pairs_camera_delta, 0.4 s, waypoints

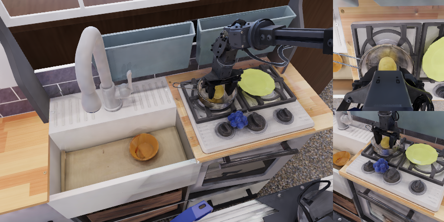R 128 -49 581, 0 62 79, 97 -20 16, 42. Camera 482, 1 -60 -80

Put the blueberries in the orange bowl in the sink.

position x=+6 y=-10 z=-40 rotation rx=+1.4 ry=-9.4 rz=-11.2 grip=+6
